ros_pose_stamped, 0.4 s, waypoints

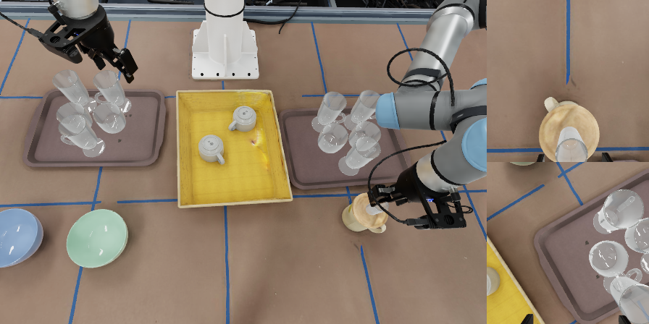R 334 -281 254, 0 0 -100, -51 -86 0, 88. L 682 389 179, 0 0 -100, -1 -100 0, 64. Camera 852 -8 809, -42 7 -91, 5 100 5
right_pose: {position: {x: 0.3344, y: -0.2813, z: 0.2543}, orientation: {x: 0.965, y: -0.264, z: -0.001, w: 0.002}}
right_gripper: {position: 0.0875}
left_pose: {position: {x: 0.6818, y: 0.3887, z: 0.1793}, orientation: {x: 1.000, y: -0.004, z: 0.000, w: 0.002}}
left_gripper: {position: 0.0641}

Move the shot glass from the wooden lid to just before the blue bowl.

right_pose: {position: {x: 0.3344, y: -0.2814, z: 0.2542}, orientation: {x: 0.965, y: -0.264, z: -0.001, w: 0.002}}
right_gripper: {position: 0.0876}
left_pose: {position: {x: 0.6798, y: 0.3895, z: 0.1321}, orientation: {x: 1.000, y: 0.000, z: -0.001, w: 0.002}}
left_gripper: {position: 0.0642}
